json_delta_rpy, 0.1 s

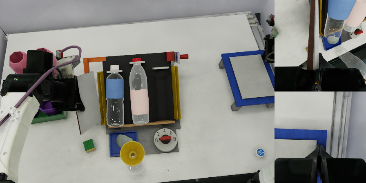R 488 -486 90, 65 -3 -76, 3 -100 7, 0. L 316 207 178, 27 -41 -87, -24 -90 35, 5. Camera 5 46 888, 43 -3 -90, -10 -99 -2

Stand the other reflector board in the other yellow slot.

{"right": {"position": {"x": 0.9, "y": 5.7, "z": -0.2}, "rotation": {"roll": 0.1, "pitch": 0.0, "yaw": 1.8}}, "left": {"grip": 0.00}}
